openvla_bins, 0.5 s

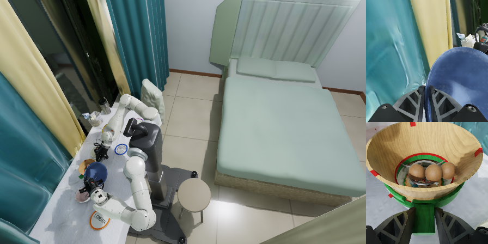R -695 328 1590, -46 87 20, -77 -50 41, 24. L -665 386 1323, -67 -41 62, 74 -32 60, 3. Camera 1519, 0 -63 -78

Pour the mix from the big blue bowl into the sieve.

128 128 128 128 128 128 0 152 154 148 109 196 121 0
